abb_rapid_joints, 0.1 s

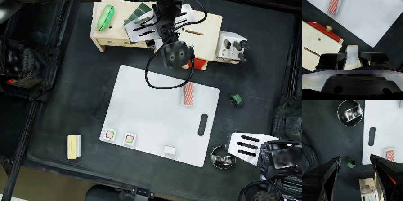R joints 22 -17 29 -1 78 -64, -93 -224 184, 1 0 -100, 5 100 0, 52. L joints 17 17 -17 -4 90 73, 121 48 198, -8 1 -100, -54 84 5, 20. Camera -106 13 721, 13 3 -99, 21 -98 0
T_ROB_R: MoveAbsJ [22.0,-17.1,28.7,-0.5,77.7,-64.4], vmax, fine, tool0;
T_ROB_R: g_MoveTo 51.6;
T_ROB_L: MoveAbsJ [16.9,17.2,-16.6,-4.0,89.8,73.1], vmax, fine, tool0;
T_ROB_L: g_MoveTo 20.3;

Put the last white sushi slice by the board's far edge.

T_ROB_R: g_MoveTo 51.9;
T_ROB_L: MoveAbsJ [4.9,13.3,-11.5,-1.6,85.3,47.5], vmax, fine, tool0;
T_ROB_L: g_MoveTo 5.1;
